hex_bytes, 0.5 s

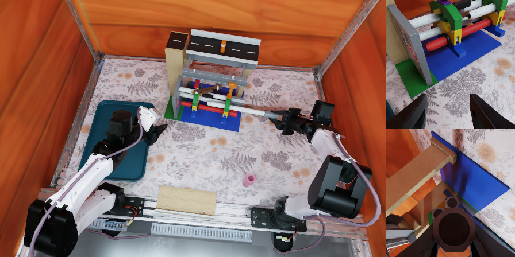R 330 798 484, -59 50 63, -15 70 -70, 28. L -107 769 430, 66 43 62, 68 0 -73, 42. Camera 940, 1 88 47, 100 -2 0

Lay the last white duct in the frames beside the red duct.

7847FF877800800800FFF800800800800800800879
